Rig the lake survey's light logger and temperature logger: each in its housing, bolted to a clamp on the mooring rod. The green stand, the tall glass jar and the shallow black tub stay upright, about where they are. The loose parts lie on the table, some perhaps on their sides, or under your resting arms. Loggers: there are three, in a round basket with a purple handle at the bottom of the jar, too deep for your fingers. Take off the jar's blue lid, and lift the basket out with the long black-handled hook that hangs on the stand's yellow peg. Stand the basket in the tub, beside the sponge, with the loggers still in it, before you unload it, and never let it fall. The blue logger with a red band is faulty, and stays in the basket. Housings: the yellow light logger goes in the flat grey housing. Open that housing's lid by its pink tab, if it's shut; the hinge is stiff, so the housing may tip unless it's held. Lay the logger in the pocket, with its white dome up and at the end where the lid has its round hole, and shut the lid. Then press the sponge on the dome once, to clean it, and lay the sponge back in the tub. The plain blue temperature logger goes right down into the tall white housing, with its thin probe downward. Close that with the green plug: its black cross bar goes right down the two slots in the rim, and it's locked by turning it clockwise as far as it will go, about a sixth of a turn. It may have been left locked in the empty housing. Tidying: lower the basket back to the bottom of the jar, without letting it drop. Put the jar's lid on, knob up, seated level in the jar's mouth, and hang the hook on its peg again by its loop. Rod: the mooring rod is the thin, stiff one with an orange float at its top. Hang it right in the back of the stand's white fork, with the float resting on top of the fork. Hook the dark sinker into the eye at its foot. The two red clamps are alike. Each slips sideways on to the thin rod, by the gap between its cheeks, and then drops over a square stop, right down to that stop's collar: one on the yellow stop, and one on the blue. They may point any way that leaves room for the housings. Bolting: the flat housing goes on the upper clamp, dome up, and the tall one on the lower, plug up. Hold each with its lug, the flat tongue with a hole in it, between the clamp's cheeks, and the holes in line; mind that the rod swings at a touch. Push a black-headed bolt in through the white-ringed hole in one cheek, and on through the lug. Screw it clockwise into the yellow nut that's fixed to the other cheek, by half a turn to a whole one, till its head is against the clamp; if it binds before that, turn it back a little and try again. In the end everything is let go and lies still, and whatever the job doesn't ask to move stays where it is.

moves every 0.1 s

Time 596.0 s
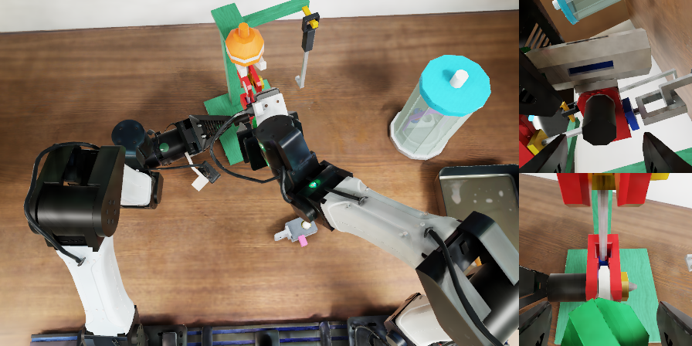C569 R500684345470551581594499535068 L485689347591498541486592536049

L486498490501501500500
L487498490
L488498491
L491499492
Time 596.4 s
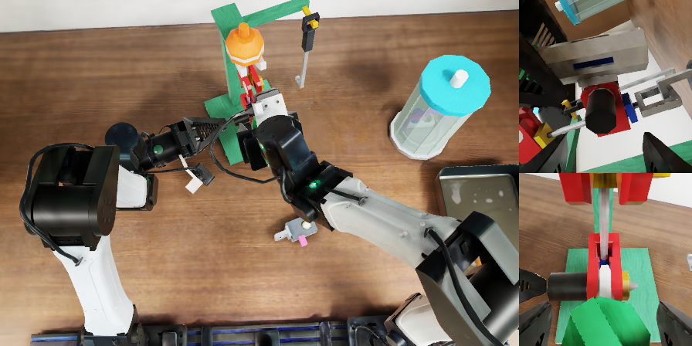C569 R500684345470551580593499535068 L483689345592497540487592537049

L493498493
L493498494
L493498494
L493498494
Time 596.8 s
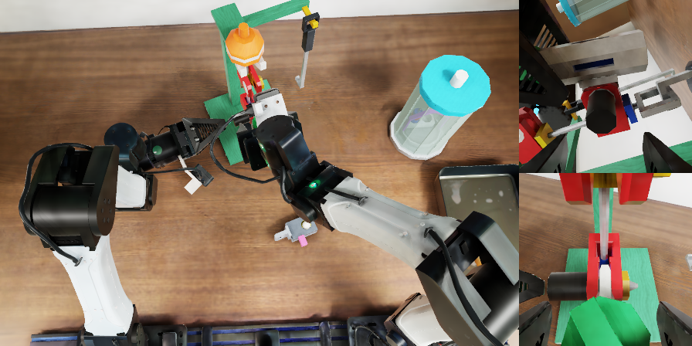C569 R500685345470551580593499536068 L482689345592497539487592537049

L494498495
L495497497
L498498498
L499499498
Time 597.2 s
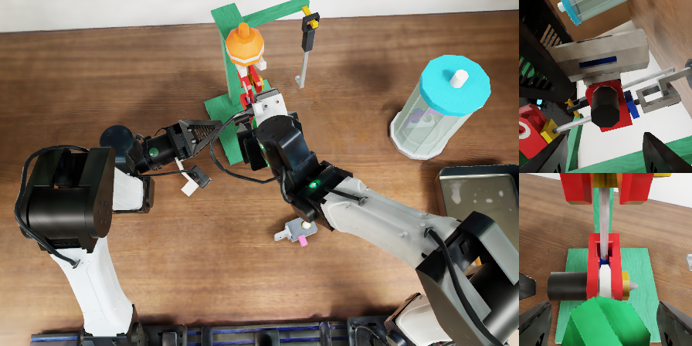C569 R500685345470551580593499536068 L481689344592497540487592537049

hold
hold
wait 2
R500500494
R499500488500498499500
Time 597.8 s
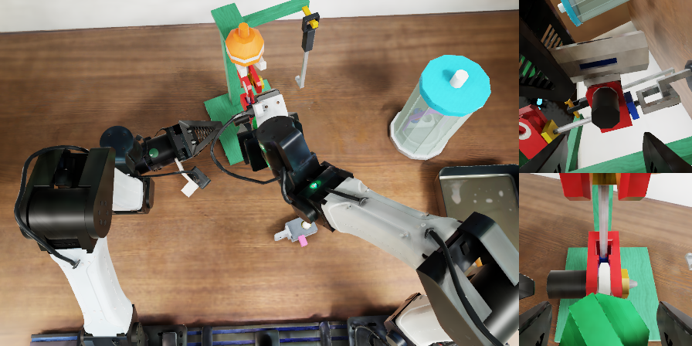C569 R501685344470552580593499536068 L481689344592497540487592537049

R501492481501499500500
R503485477502499501500
R506479474
R509479474
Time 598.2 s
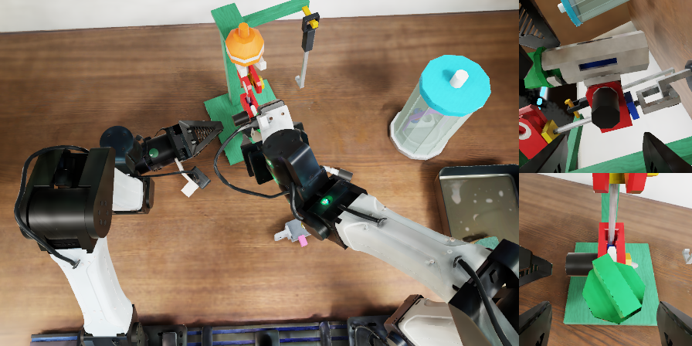C569 R502680336468551580592498539068 L481689344592497540487592537049

R513485486498500499500
R517490499495500496500
R520501502491497491500
R520502504490494488500
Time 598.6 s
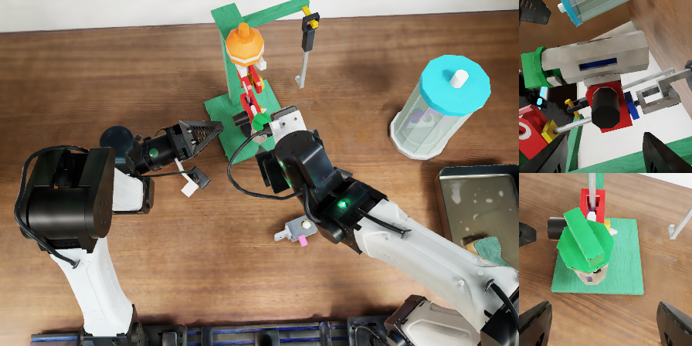C569 R511682332473562573592493539068 L481689344592497540487592537049

R518500502490490488500
R517500502489488487500
R515500502489485487500
R513498504490483487500
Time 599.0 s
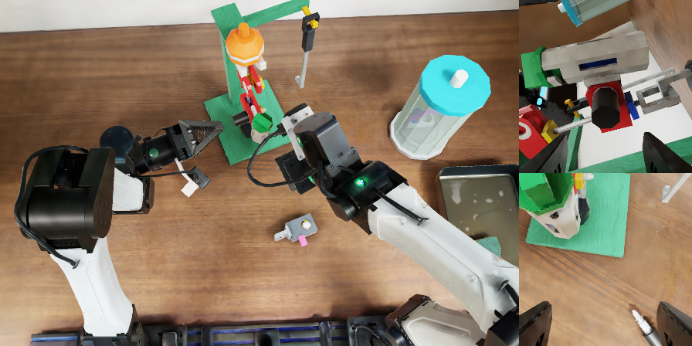C569 R521686329479578559586486549068 L481689344592497540487592537049

R512501505490481487500
R512506504490480486500
R511508504490480486500
R511508504489480487500
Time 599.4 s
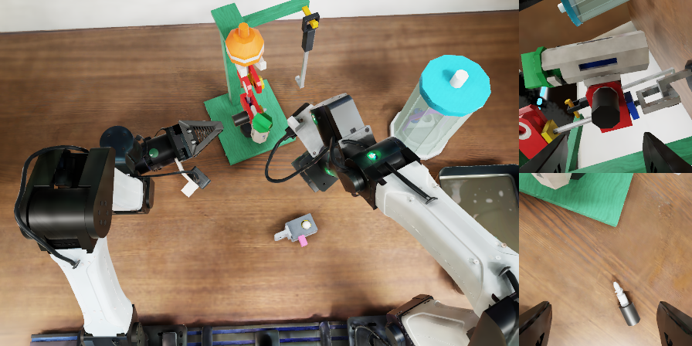C569 R528688328485589544574481565068 L481689344592497540487592537049

R510508506489480488500
R510509507489480489500
R510512509488480489500
R511515510486481490500
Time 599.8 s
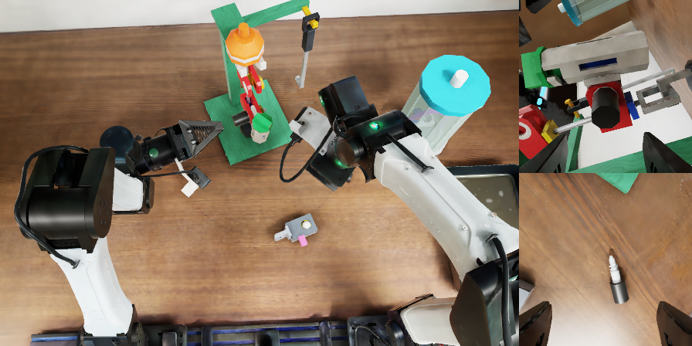C569 R534692327491596526559484579068 L481689344592497540487592537049

R512519513485482490500
R512521515484483491500
R510522517485486493500
R508521518487488494500
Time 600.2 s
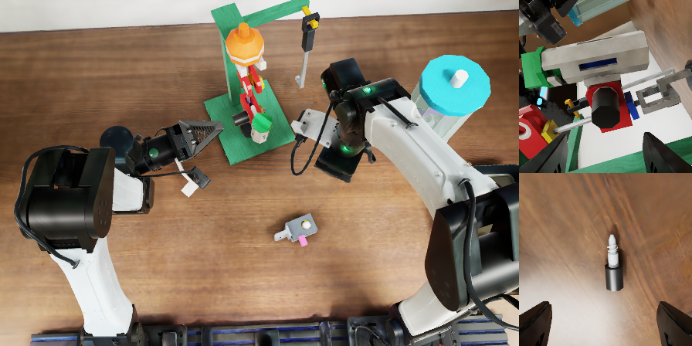C569 R540699329499600507546494589068 L481689344592497540487592537049

R506518516490491496500
R502516512494494498500
R500515509497496499500
R499514507
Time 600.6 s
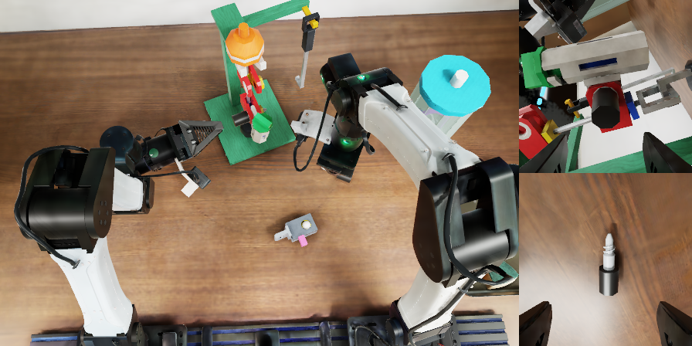C569 R541703331501600501540499592068 L481689344592497540487592537049

R500514506
R500516505
R501518503
R501520500497501499500
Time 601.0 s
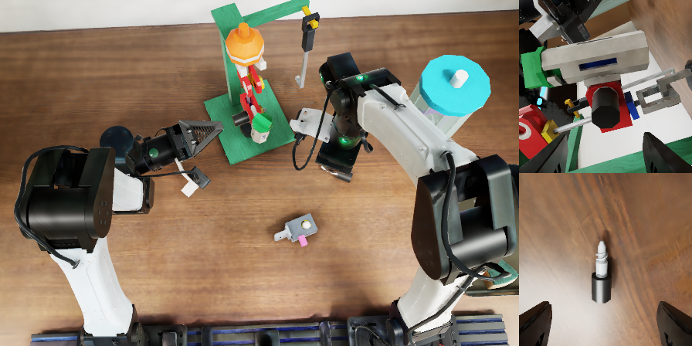C569 R540704333500600503539497592068 L481689344592497540487592537049

R502520498496501499500
R502517498496501499500
R502514499496501499500
R502513499496501499500
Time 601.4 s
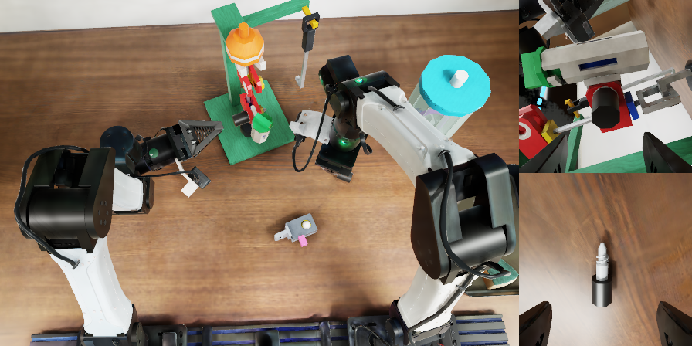C569 R540705333500600503539497592068 L481689344592497540487592537049

R502513499496501499500
R502513499496501499500
R501510499497501499500
R500505500
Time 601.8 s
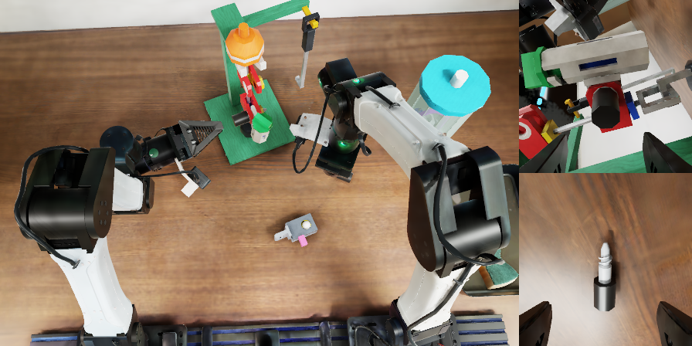C569 R541708332501600499539500592068 L481689344592497540487592537049

hold
hold
hold
R501506498499500500489
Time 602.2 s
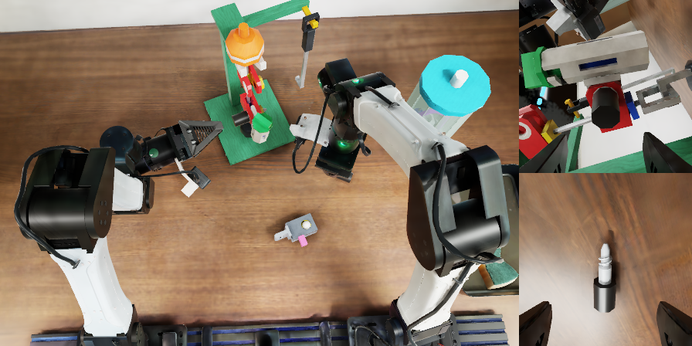C569 R541709332501600499539500592065 L481689344592497540487592537049

R502513495498501500489
R502519494498501500494
R502521494
R501520496
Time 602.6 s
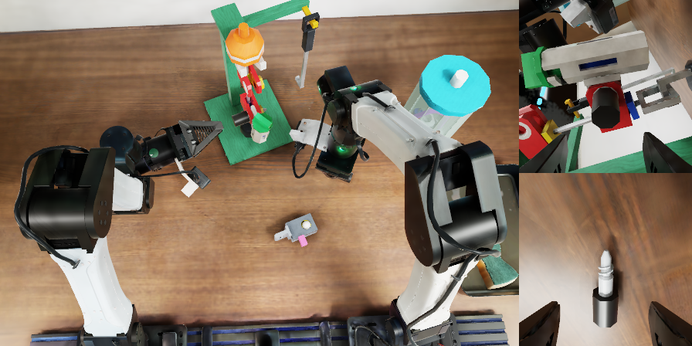C569 R541714332501600499540500592057 L481689344592497540487592537049

R501518496
R500516496
R500513497499501501500
R499511499
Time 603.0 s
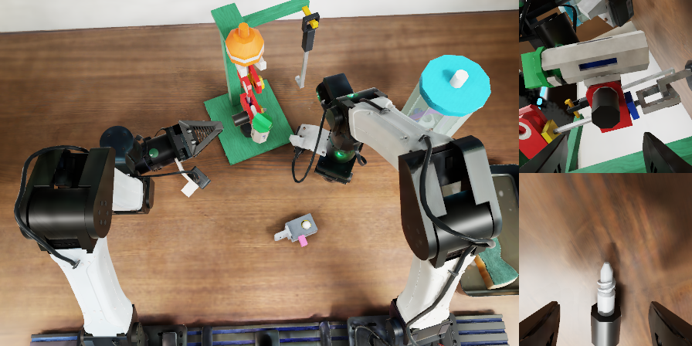C569 R541719332501600499540500592057 L481689344592497540487592537049

R499510500500501501500
R499509500
R499509499500501501500
R499508499
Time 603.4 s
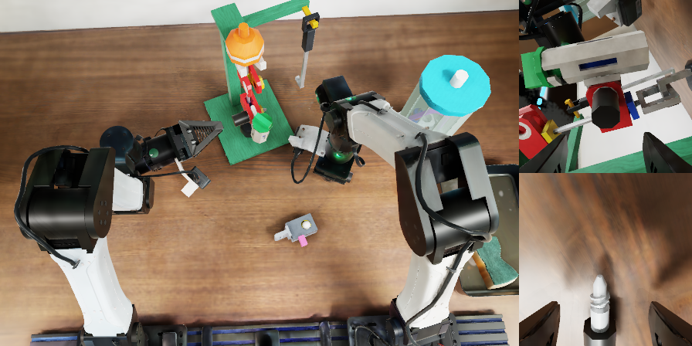C569 R541722333501600501540499592057 L481689344592497540487592537049

R500506497
R500503497
R500502497
R500501498
R500501498
R499501498
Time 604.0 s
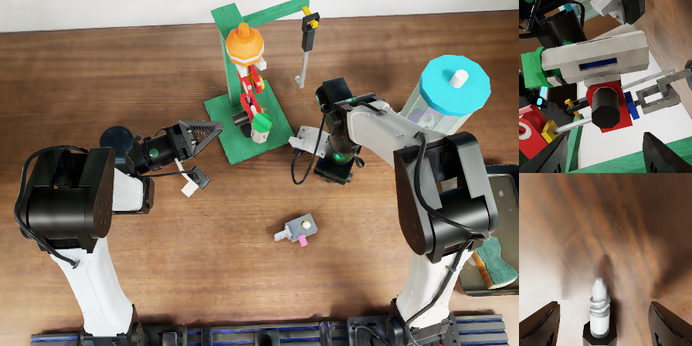C569 R541723333501600501540499592057 L481689344592497540487592537049

R499501498
R499501498
hold
R500500499500500500460
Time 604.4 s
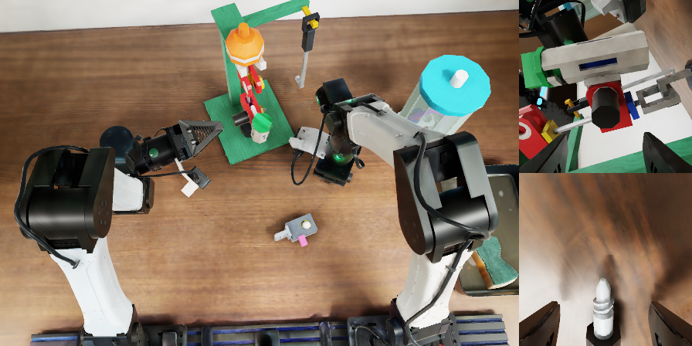C569 R541723332500600500541500591047 L481689344592497540487592537049

R500500500500500500460
R500500500500500500465
R500499500500500500483
R500499500500500500490
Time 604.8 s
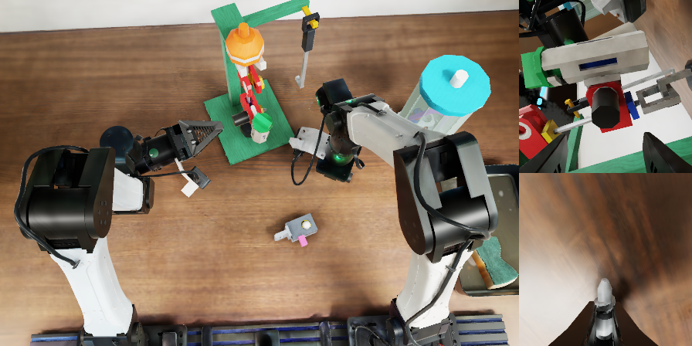C569 R541723332500600500541500591012 L481689344592497540487592537049

R500499501500500500490
R500499501500500500490
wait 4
R498491507503500501490 L502499499495500499516
R496483512506500502490 L503498497491500497516
R495473515507500502490 L504497494485500494508
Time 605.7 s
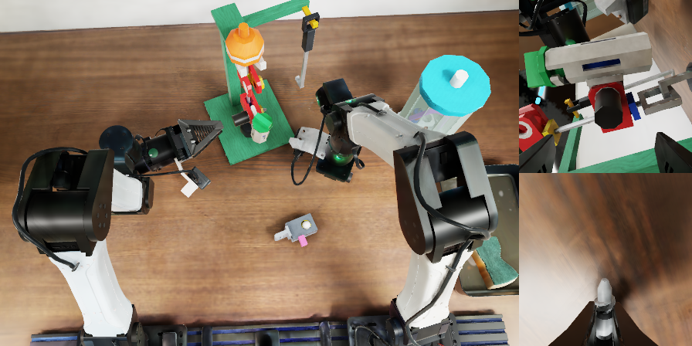C569 R541723332500600500541500591012 L481688343592498540488593534065

R494463517509500502490 L506498493479499491500
R495454517509500502490 L506499492475499489500
R495448514509500502490 L506498493473498488500
R495455504508506503490 L506497492473497488500
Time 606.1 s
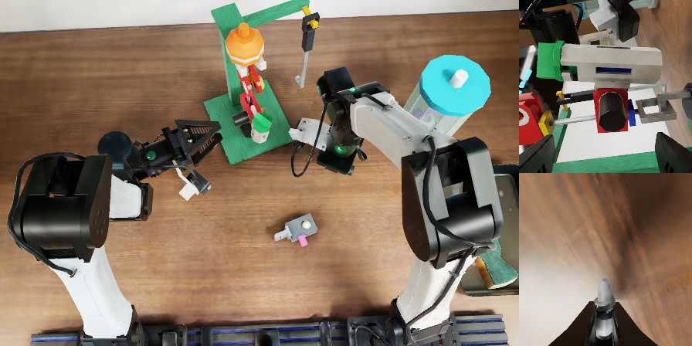C569 R541714334500600501541499591012 L481687340591498542496599513065

R495464493507512504490 L507496492472497488500
R494469492508518506490 L508496492472498488500
R493472491509521507490 L507497492472498487500
R492475493509522508490 L507498491472497487500
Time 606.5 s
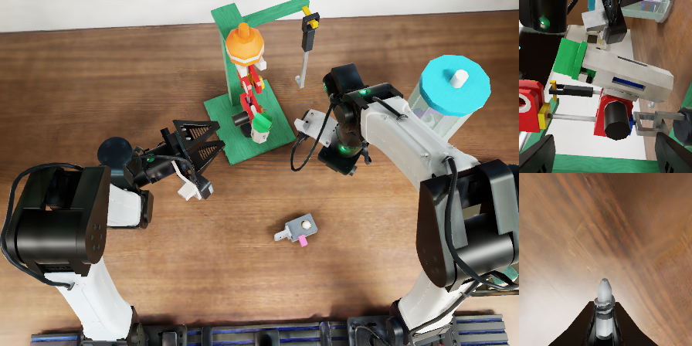C569 R540707332497600508557496582012 L482685337589499545507599488065

R491475496511523509490 L506499491472497487500
R490475496511523510490 L506498491472497486500
R490475495510523511490 L506498492472497486500
R489476495509523512490 L506499491471497486500
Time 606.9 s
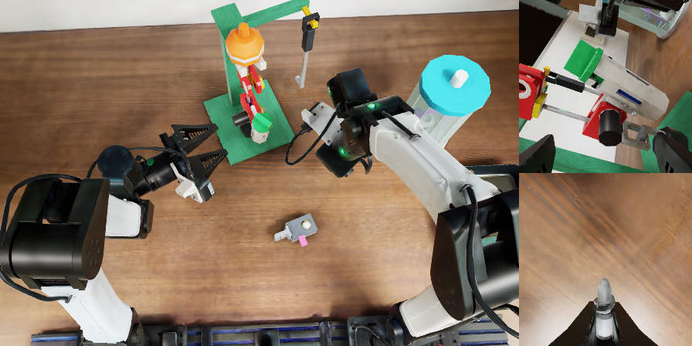C569 R539702331491598519575494566012 L482684334587500549519591464065

R489477495509523513490 L505498491472497486500
R489479494509523514490 L504498491473497486500
R490479494509522514490 L505499491472497486500
R490480494508522515490 L505499490472497485500
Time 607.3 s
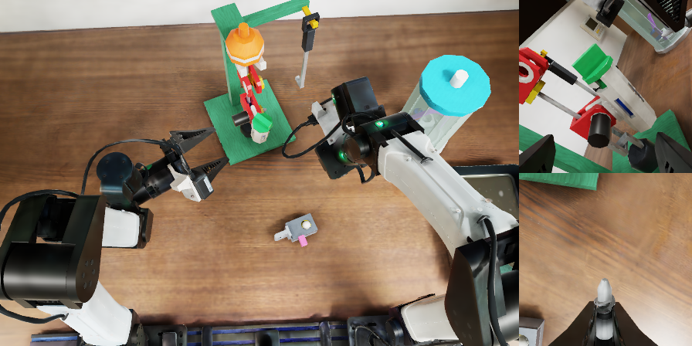C569 R536698330485594530588499547012 L482682330586502552532577444065

R490481494508522516490 L505498490473497485500
R490483494507521517490 L504499490473497485500
R490484493506521517490 L504499490473497485500
R490484493506520518490 L504499490473496485500
